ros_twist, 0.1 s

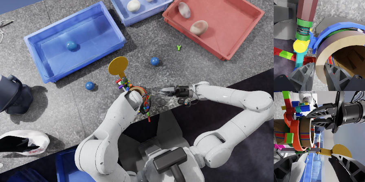R 368 -165 229, 41 91 -4, 5 2 100, 44. L 355 -26 197, 6 -26 -97, 99 15 2, 14. Camera 191 77 1257, 22 -10 -97, -41 -91 0

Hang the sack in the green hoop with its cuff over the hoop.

right_twist: {linear: {x: 0.000, y: 0.000, z: 0.000}, angular: {x: 0.00, y: 0.00, z: 0.00}}
right_gripper: {position: 0.043}
left_twist: {linear: {x: -0.002, y: 0.001, z: -0.015}, angular: {x: 0.00, y: 0.00, z: 0.00}}
left_gripper: {position: 0.000}
